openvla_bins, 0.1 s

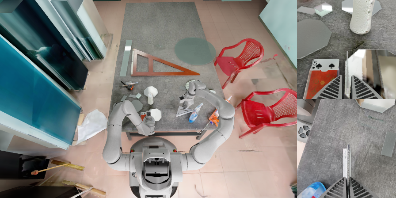R 328 85 1439, -6 56 82, -33 -79 52, 2. L -3 170 1525, -5 -15 99, 100 -8 3, 14. Camera 1407, -2 -54 -84

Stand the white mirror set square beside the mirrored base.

128 128 128 128 128 128 0 129 128 128 128 128 128 0
